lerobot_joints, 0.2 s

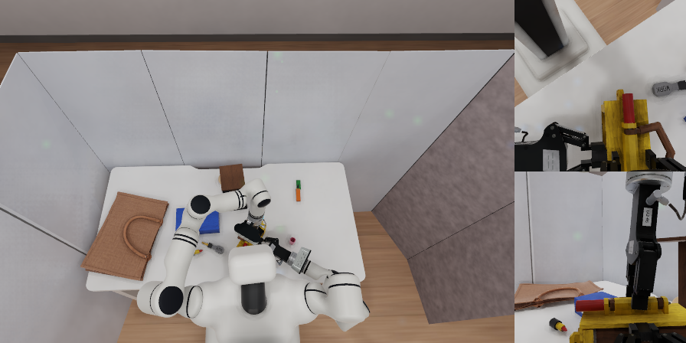R joints -5 114 61 47 -33 66 -148, 266 -36 121, 54 84 -8, 84 -54 0, 16. L joints -101 -102 -25 -54 76 -78 144, 290 -1 155, -8 6 -99, 54 84 1, 37. Camera -106 12 1395, 49 -3 -87, -3 -100 2
{"right_j1.pos": -4.8, "right_j2.pos": 114.2, "right_j3.pos": 61.4, "right_j4.pos": 46.6, "right_j5.pos": -33.1, "right_j6.pos": 65.9, "right_j7.pos": -147.9, "right_grip.pos": 26, "left_j1.pos": -101.1, "left_j2.pos": -102.0, "left_j3.pos": -25.4, "left_j4.pos": -53.9, "left_j5.pos": 76.5, "left_j6.pos": -77.7, "left_j7.pos": 144.3, "left_grip.pos": 59}

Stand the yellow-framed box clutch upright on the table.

{"right_j1.pos": -4.8, "right_j2.pos": 114.2, "right_j3.pos": 61.4, "right_j4.pos": 46.6, "right_j5.pos": -33.1, "right_j6.pos": 65.9, "right_j7.pos": -147.9, "right_grip.pos": 0, "left_j1.pos": -100.4, "left_j2.pos": -102.8, "left_j3.pos": -24.9, "left_j4.pos": -53.4, "left_j5.pos": 77.0, "left_j6.pos": -76.8, "left_j7.pos": 144.6, "left_grip.pos": 58}
